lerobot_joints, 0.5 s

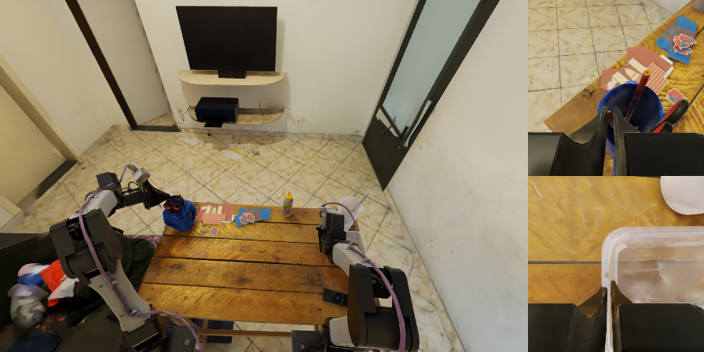R joints -4 84 35 -2 4 -7, 326 -297 39, 64 -10 -76, -1 -99 13, 2. L joints 31 114 88 -35 73 54, 445 345 172, 61 -75 -25, -76 -64 11, 6. Camera -88 -64 832, 70 2 -71, 3 -100 0
{"right_j1.pos": -3.8, "right_j2.pos": 83.8, "right_j3.pos": 35.3, "right_j4.pos": -1.6, "right_j5.pos": 3.5, "right_j6.pos": -7.1, "right_grip.pos": 2, "left_j1.pos": 30.7, "left_j2.pos": 114.1, "left_j3.pos": 87.5, "left_j4.pos": -35.5, "left_j5.pos": 73.4, "left_j6.pos": 54.4, "left_grip.pos": 6}

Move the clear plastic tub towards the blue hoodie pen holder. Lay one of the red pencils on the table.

{"right_j1.pos": -3.7, "right_j2.pos": 80.0, "right_j3.pos": 38.8, "right_j4.pos": -8.6, "right_j5.pos": 3.8, "right_j6.pos": -6.9, "right_grip.pos": 0, "left_j1.pos": 30.4, "left_j2.pos": 111.1, "left_j3.pos": 96.6, "left_j4.pos": -46.8, "left_j5.pos": 73.7, "left_j6.pos": 53.7, "left_grip.pos": 0}
